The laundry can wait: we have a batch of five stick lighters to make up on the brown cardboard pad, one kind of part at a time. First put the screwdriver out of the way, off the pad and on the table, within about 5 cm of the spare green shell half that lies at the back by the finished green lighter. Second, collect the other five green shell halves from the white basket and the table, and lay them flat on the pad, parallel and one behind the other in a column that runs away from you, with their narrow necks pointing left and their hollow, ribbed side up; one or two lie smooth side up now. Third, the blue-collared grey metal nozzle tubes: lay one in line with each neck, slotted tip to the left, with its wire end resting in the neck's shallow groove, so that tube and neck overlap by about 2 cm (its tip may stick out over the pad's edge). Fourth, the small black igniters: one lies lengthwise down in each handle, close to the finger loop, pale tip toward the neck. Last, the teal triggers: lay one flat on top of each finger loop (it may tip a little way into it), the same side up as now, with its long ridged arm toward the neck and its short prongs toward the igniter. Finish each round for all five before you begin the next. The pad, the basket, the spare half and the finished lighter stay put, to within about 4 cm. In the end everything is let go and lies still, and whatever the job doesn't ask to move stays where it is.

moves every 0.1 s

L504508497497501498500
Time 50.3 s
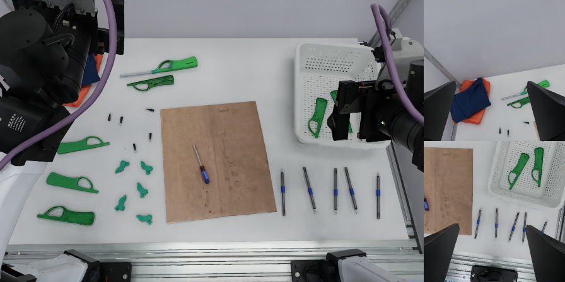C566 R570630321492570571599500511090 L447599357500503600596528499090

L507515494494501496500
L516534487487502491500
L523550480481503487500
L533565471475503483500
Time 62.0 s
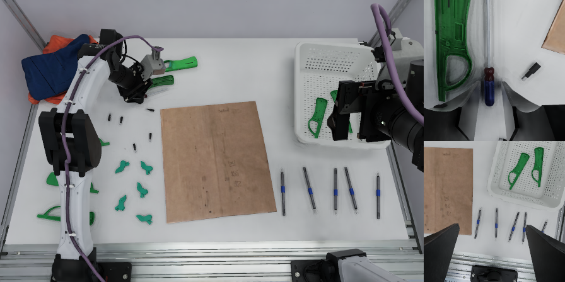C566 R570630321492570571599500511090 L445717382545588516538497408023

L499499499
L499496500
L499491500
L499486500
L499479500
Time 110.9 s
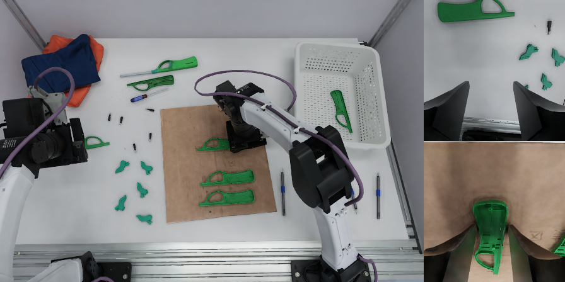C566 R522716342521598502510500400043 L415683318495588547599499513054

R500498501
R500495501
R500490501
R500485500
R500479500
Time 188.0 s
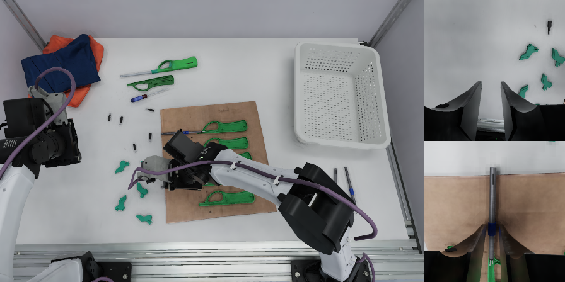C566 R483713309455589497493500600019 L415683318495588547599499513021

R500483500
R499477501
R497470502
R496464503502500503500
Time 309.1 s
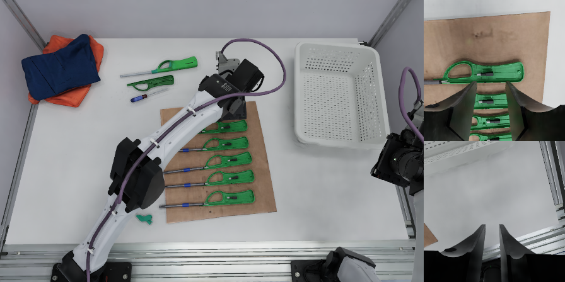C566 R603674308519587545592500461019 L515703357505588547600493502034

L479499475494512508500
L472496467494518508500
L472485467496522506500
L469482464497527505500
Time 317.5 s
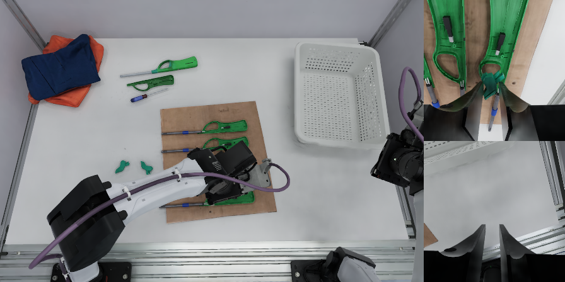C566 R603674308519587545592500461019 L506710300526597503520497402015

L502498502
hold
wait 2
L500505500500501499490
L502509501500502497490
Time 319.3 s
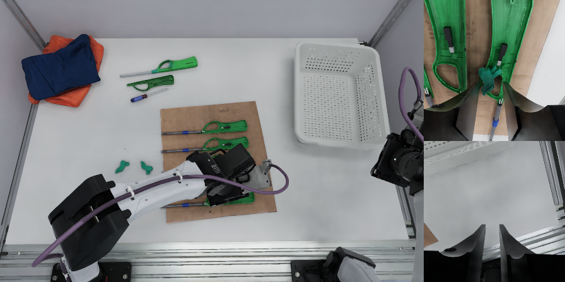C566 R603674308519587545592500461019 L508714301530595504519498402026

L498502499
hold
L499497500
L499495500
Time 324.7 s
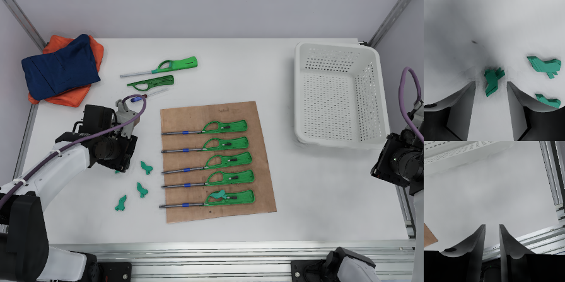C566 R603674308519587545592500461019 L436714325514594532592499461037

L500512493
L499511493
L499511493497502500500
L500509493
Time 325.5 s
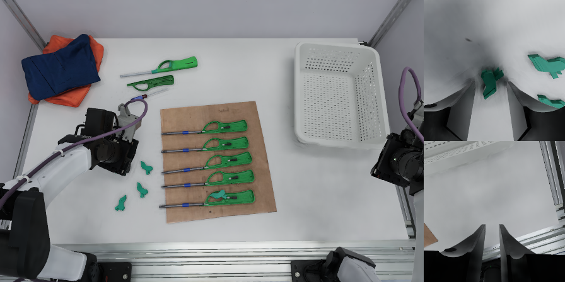C566 R603674308519587545592500461019 L436717323515594529591499459037

hold
hold
hold
L500500500500499500471
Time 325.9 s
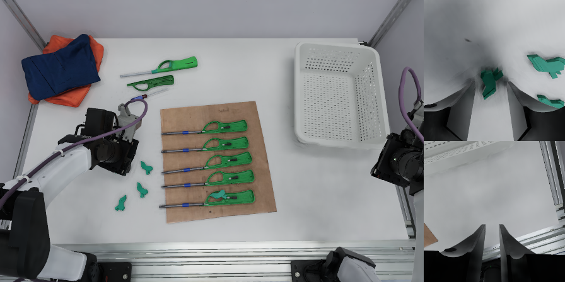C566 R603674308519587545592500461019 L436717323515594529591498459033

L500500500500499500471
L500500500500499500480
L500500500500499500494
L500500500500499500493
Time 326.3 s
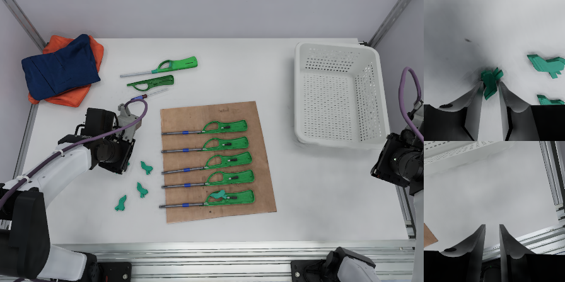C566 R603674308519587545592500461019 L436717323515594529591498459016

L500500500500499500493
L500493500
L500486500
L501468500
L501450499501500500490
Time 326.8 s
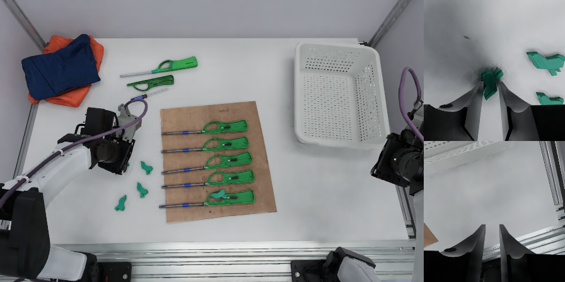C566 R603674308519587545592500461019 L436715322515595527591498459016

L519435498502508500490
L536428496503516499490
L558447487501526499490
L569469478499532500490
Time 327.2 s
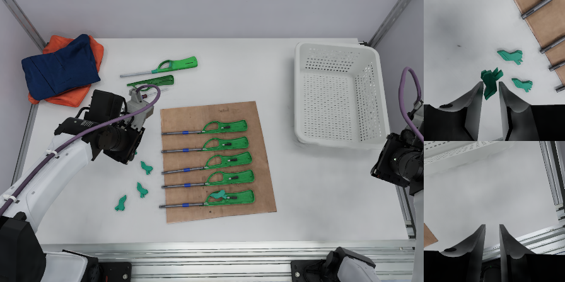C566 R603674308519587545592500461019 L448698324520593530584499445016

L573487473498535500490
L575492476498535500490
L577493484500534499490
L579493487501533498490
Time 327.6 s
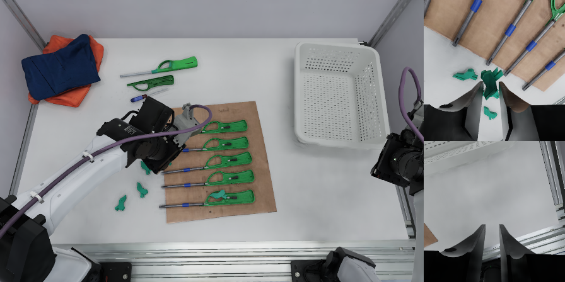C566 R603674308519587545592500461019 L470697318528594520562498422016

L579493486501532498490
L580493486501531498490
L572502489501526498490
L563514491501522498490
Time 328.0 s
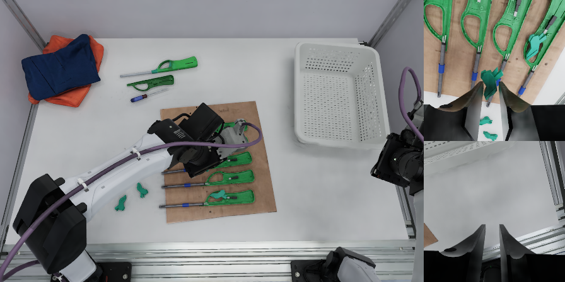C566 R603674308519587545592500461019 L497699315535593510532498405016

L541525495500515499490
L529529501501510498490
L520521506502505496490
L516514507503504495490
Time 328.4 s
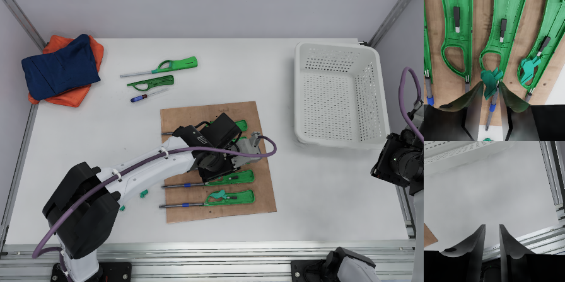C566 R603674308519587545592500461019 L504708314534594505525496403016

L512507503502503496490
L508504500501503498490
L506502499501503499490
L504502498
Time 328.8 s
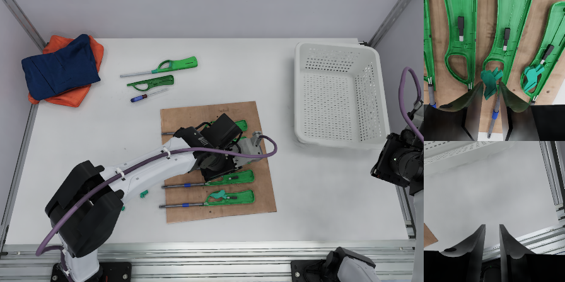C566 R603674308519587545592500461019 L506709316537593507524498403016

L504501497
L503501497
L503501497
L501502497
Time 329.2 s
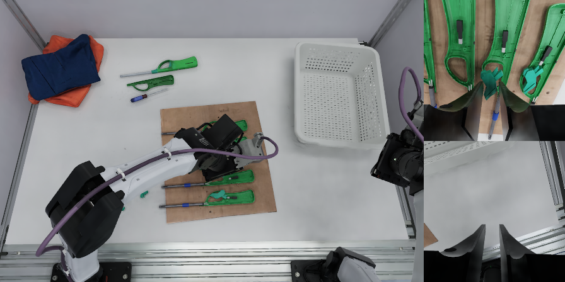C566 R603674308519587545592500461019 L506709316537593507522498403016

L500502498
hold
hold
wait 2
L501503501500504498490
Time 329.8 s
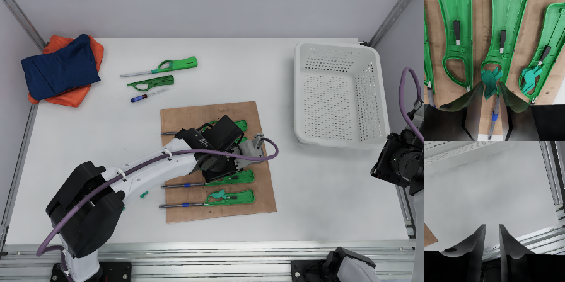C566 R603674308519587545592500461019 L507710315537593506521498402016

L501507501500508496490
L501509501501508496490
L500510503501506497490
L501507504501503497490
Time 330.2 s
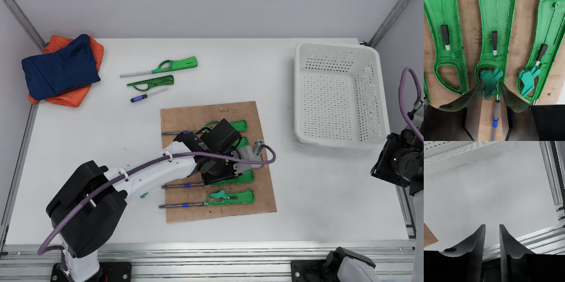C566 R603674308519587545592500461019 L507713314540592503514497401016

L502504506
L500503505
L500501505
L499501505
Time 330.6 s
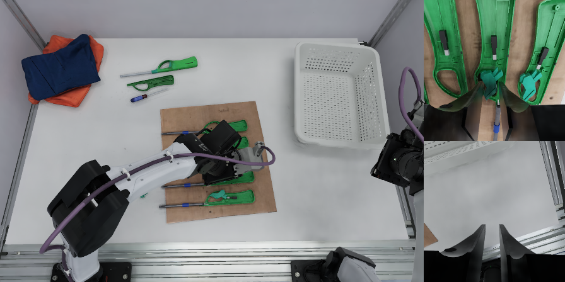C566 R603674308519587545592500461019 L508714314541591503512498401016

L498500505
L498500504
L497499504
L497500504500498500514
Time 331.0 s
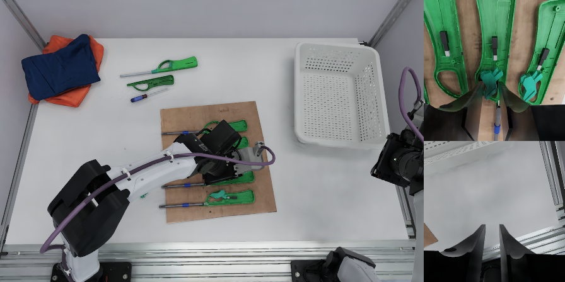C566 R603674308519587545592500461019 L508714314542591503512498401016

L497500504500499500511
L498500503500499500509
hold
hold
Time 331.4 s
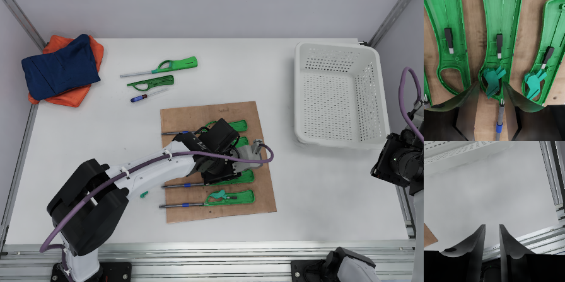C566 R603674308519587545592500461019 L507714315542591504513498401026

hold
L500497500
L500495499
L500490500
L500485500
L500478499
L502472500
L504465502
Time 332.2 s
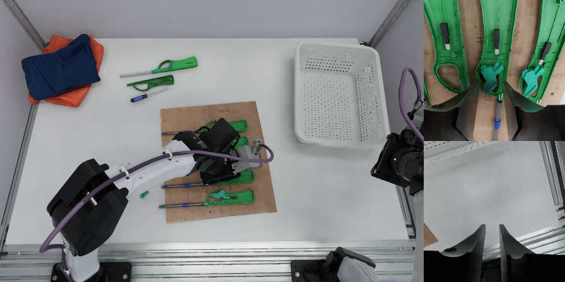C566 R603674308519587545592500461019 L506713314540592502513496401026

L504460503
L497461501503502499500
L490463498503504500500
L470467492505511502500
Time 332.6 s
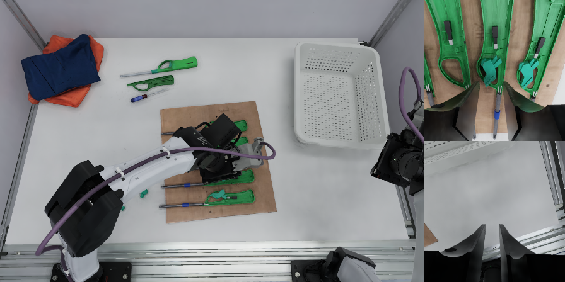C566 R603674308519587545592500461019 L506709314538592501512496401026

L454470489507516504500
L433478483507522506517
L420486478506526509517
L415492476505528510530
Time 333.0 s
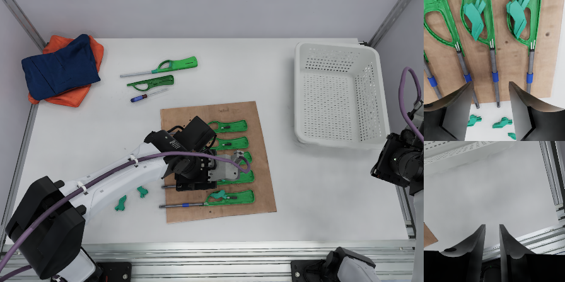C566 R603674308519587545592500461019 L486705309533594499494501400045

L415494475504529510518
L416496474503527509526
L416497473502525508515
L420499474500521507510
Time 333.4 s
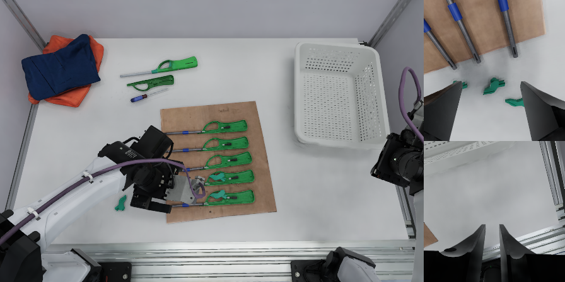C566 R603674308519587545592500461019 L461705302526596495474502404073

L424501475498517506500
L438505480497513505500
L448510482496511504500
L469511487497509503500
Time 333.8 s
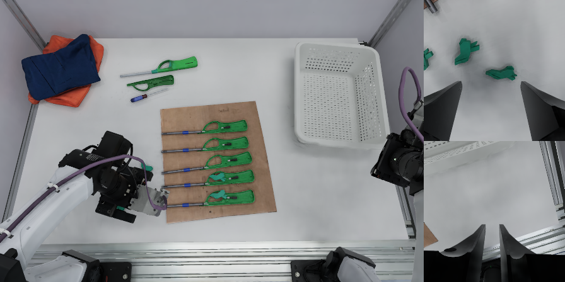C566 R603674308519587545592500461019 L442708298523597492467500406074

L484511491498508502500
L494505494499506502500
L497502496499504501500
L497500496499502502500
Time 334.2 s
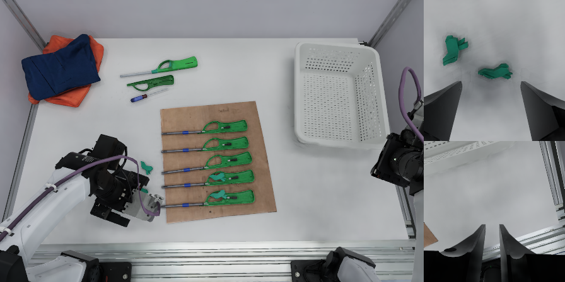C566 R603674308519587545592500461019 L440710297522597491462500407074

L497500495498502502500
L497500494498501502500
L496500494498501502500
L496500494498501502500
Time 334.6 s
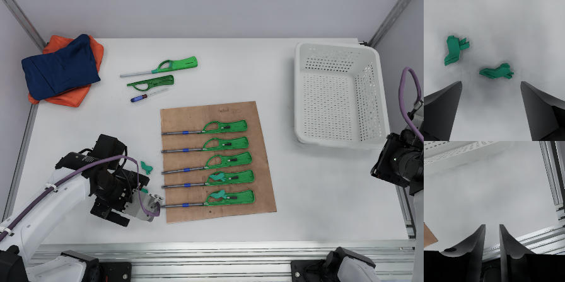C566 R603674308519587545592500461019 L440710298522597491462500408074

L497500495
L497508494
L497517494
L498519495
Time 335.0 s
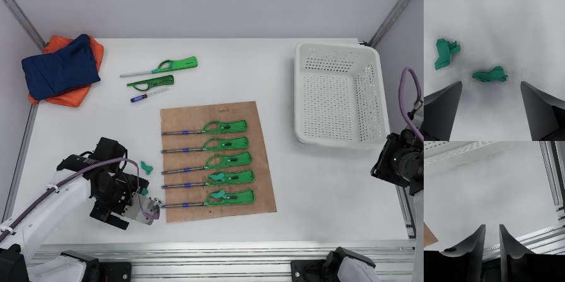C566 R603674308519587545592500461019 L439713295521597488461497408074

L500517501
L502510507
L503506509503501499500
L502504508
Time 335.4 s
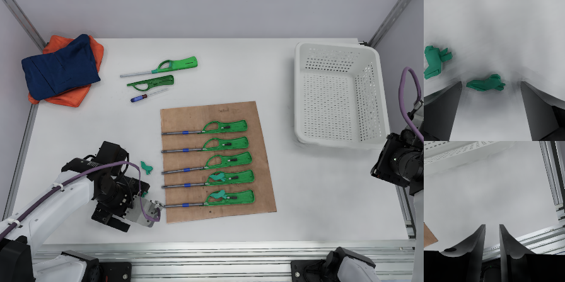C566 R603674308519587545592500461019 L439716295521597487461496408074

L502503506
L502502505
L502501504
L501501503
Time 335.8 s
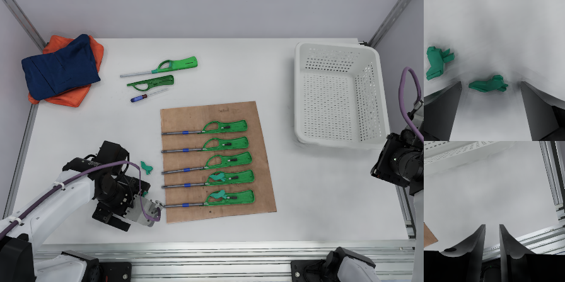C566 R603674308519587545592500461019 L440717295521597488460497408074

L501501503
L501501502
L501501502
hold
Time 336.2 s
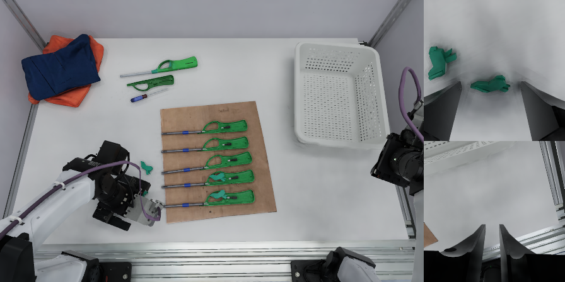C566 R603674308519587545592500461019 L440717296521597488460498408074

hold
hold
hold
L500500500500500500465
L500500500500500501465
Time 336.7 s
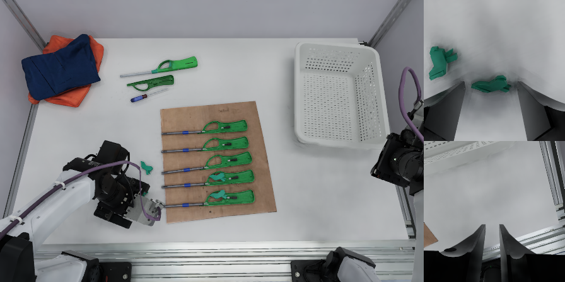C566 R603674308519587545592500461019 L440717296521597489460498408057

L500500499500500501475
L500500499500500501489
L500500499500500500489
L500500500500499500489
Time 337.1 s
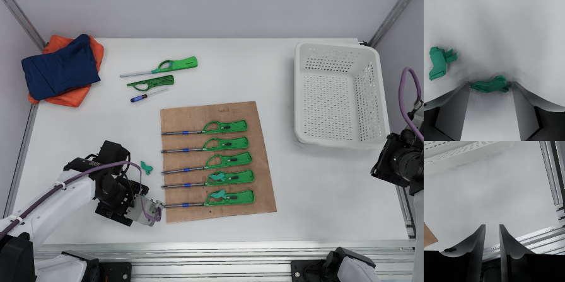C566 R603674308519587545592500461019 L440717296521597489460498408051

L500492499
L500485499
L509471504500495502490
L519457508499491504490
L535457519501482506490
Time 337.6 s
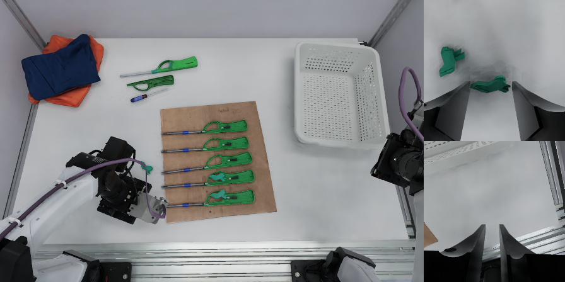C566 R603674308519587545592500461019 L444711298519598489461497408051

L542465521500472508490
L544483518498462510490
L544492518498455510490
L545493522501448508490
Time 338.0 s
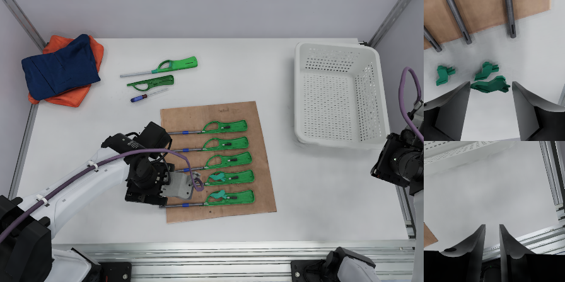C566 R603674308519587545592500461019 L458706304512599491488492401051

L548491526504445506490
L551490529506442503490
L554490530508440501490
L555491530509438499490
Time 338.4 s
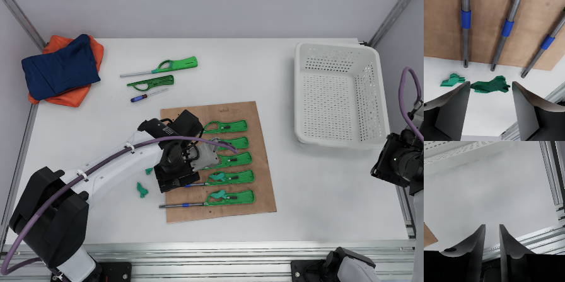C566 R603674308519587545592500461019 L472706311507600498537496407051

L556491531509437497490
L557491531509436495490
L558491532510436493490
L555493530509439492490
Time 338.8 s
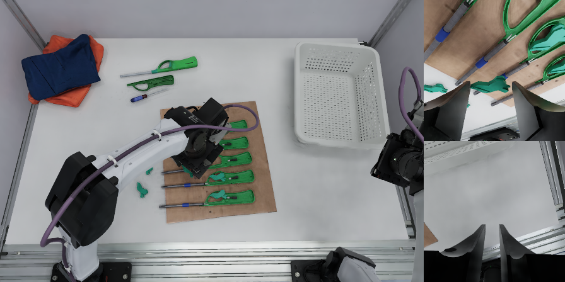C566 R603674308519587545592500461019 L489706319507599509580500441051

L553494528509442491490
L545498526508450491490
L539501525507457492490
L529504522506469494490
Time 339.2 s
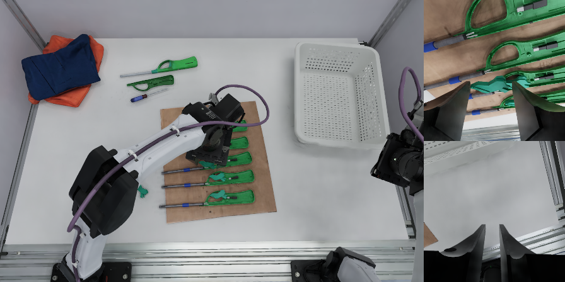C566 R603674308519587545592500461019 L501709323505599516598498481051

L523506521506479495490
L516501518506488496490
L512496516507493496490
L511491516507496496490
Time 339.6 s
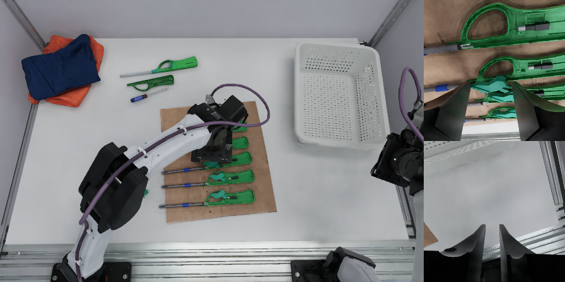C566 R603674308519587545592500461019 L503713325503599516600498492051

L511489515507497496490
L510489514507497497490
L509489514506497497490
L508490512506498497490
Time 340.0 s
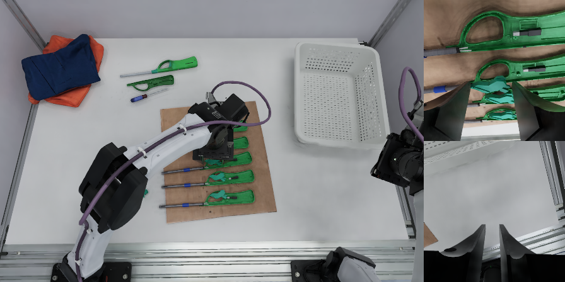C566 R603674308519587545592500461019 L504711327505598519600497494051

L506493509504499498490
L502497504
L500498501
hold
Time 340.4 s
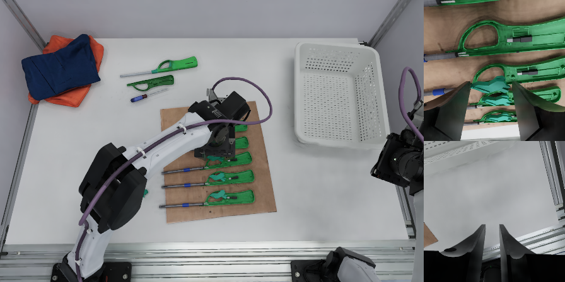C566 R603674308519587545592500461019 L505710328505597522600496495051

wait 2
L501504501500501499490
L501509503501501498490
L501511502
L499514500
L496514497
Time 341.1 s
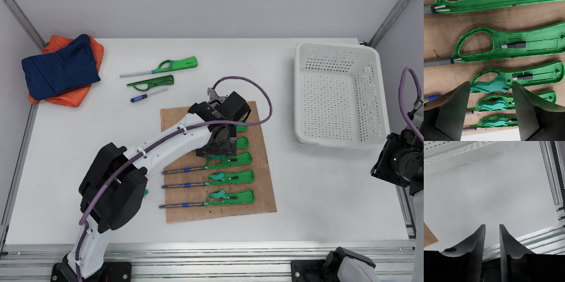C566 R603674308519587545592500461019 L507711330508597525600493495051

L495513497
L495512496
L494511495
L493511495498501501490
